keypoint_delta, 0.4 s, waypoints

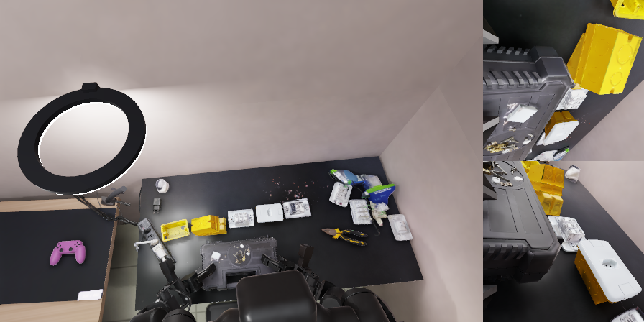R 95 1214 198, -58 58 58, 74 67 6, 83. L -155 1210 157, 54 57 62, 68 -73 8, 74. Camera 1298, -2 89 46, 100 2 0

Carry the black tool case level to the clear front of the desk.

R496539497501499497488494498 L512542497502498494514493496
